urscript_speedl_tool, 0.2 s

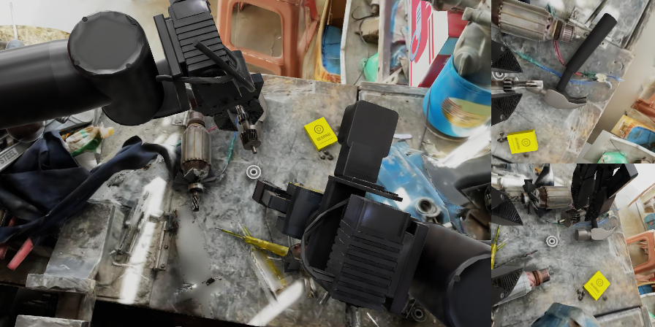R 55 577 179, -19 87 44, 93 30 -19, 51. L -6 619 324, 19 97 12, 93 -21 29, 25. Camera 725, 0 93 37, 100 0 0

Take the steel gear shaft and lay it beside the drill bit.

speedl(in_tool([0.006, 0.000, 0.001, -0.01, 0.02, -0.01]), a=5) # right
rq_move(125) # right
speedl(in_tool([0.088, -0.072, 0.008, 0.14, 0.04, -0.68]), a=5) # left
rq_move(254) # left
